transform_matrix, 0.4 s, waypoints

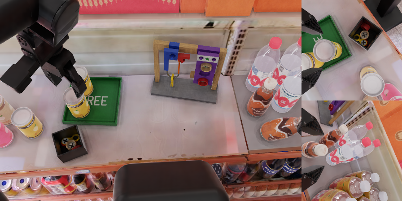R 309 -367 171, 82 10 -56, -11 -93 -34, 68. L 439 261 137, 0 1 -100, 51 86 1, 73. Camera 1 -2 852, 49 4 -87, 2 -100 -4
right matrix: 0.559 -0.115 0.822 0.309 -0.342 -0.934 0.102 -0.367 0.756 -0.338 -0.561 0.171; gripper: 0.068
left matrix: -0.862 0.507 -0.003 0.439 0.507 0.862 0.011 0.261 0.008 0.008 -1.000 0.137; gripper: 0.073

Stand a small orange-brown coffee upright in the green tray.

right matrix: 0.559 -0.113 0.822 0.332 -0.348 -0.931 0.108 -0.361 0.753 -0.347 -0.560 0.149
left matrix: -0.862 0.506 -0.003 0.439 0.506 0.862 0.011 0.261 0.008 0.008 -1.000 0.137; gripper: 0.074
